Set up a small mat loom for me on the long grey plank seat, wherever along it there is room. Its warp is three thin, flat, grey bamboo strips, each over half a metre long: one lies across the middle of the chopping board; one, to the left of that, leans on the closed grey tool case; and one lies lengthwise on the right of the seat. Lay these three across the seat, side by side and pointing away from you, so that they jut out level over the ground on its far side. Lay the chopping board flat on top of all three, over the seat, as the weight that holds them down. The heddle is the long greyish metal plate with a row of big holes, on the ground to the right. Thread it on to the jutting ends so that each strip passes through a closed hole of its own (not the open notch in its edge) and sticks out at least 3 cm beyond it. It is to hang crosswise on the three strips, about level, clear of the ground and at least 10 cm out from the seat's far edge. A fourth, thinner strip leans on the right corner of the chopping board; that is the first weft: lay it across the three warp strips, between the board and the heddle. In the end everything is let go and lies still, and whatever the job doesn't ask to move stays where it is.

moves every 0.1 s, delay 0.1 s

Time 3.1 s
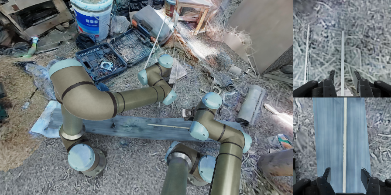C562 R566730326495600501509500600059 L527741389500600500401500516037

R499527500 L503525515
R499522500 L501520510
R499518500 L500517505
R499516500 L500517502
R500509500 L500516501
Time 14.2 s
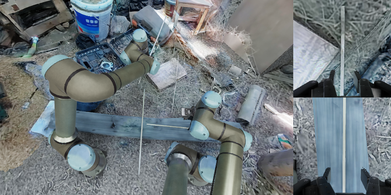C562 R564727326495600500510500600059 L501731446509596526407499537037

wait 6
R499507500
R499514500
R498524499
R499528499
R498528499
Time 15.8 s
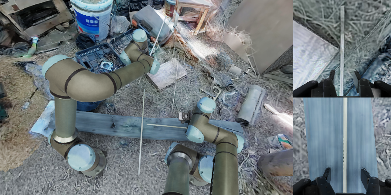C562 R564742326495600501510500600059 L501731447509596526407499537037

hold
hold
hold
hold
R500501499500500500460
R500500499500500500460
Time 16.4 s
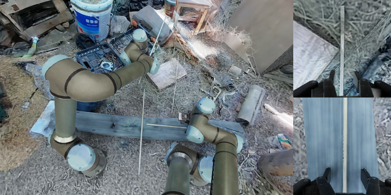C562 R564742326495600501510500600059 L501731447509596526407499537037

R500500500500500500460
R500500500500500500460
R501500501500500500472
R501499500500500500481
R500500500500500500492
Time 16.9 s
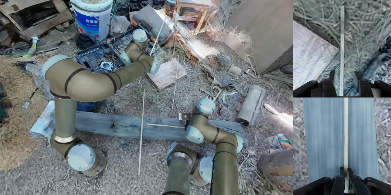C562 R564742326495600500510500600008 L501731447509596526407499537037

R500500500500500500492
R500500501500500500492
hold
hold
hold
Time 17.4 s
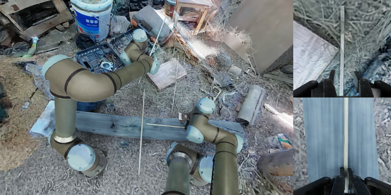C562 R564742326495600500510500600008 L501731447509596526407499537037

hold
R499493500
R498486500
R494468500
R491455500
R483452500501493500492
R478459499501486500492
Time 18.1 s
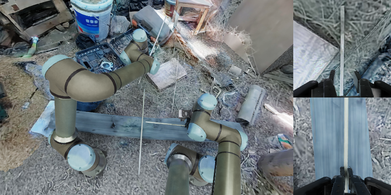C562 R561731326495600500509500600008 L501731447509596526407499537037

R470476496501477500492
R467486495502473499492
R462498493502467499492
R460500494502464500492
R458502493501462500492
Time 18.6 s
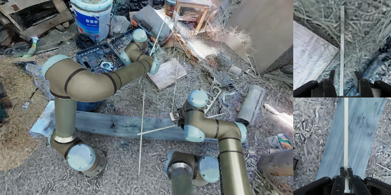C562 R547722325495600501471498596008 L501731447509596526407499537037

R458502494502462500492
R457502493502462500492
R458502493502462500492
R458503493502462500492
R458504494502463500492
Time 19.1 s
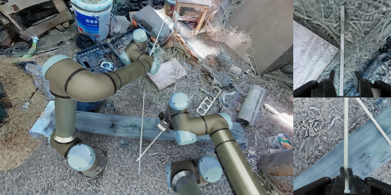C562 R528723322495600500422496562008 L501731447509596526407499537037

R459510496502465499492
R459515497502467499492
R465523499502472499492
R469526501501477500492
R481526501500486500492
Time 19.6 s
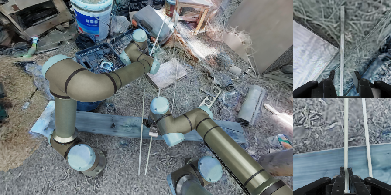C562 R510729321495600501401495516008 L501731447509596526407499537037

R489524500500492500492
R497519499
R498518499
R500511499
R501506499
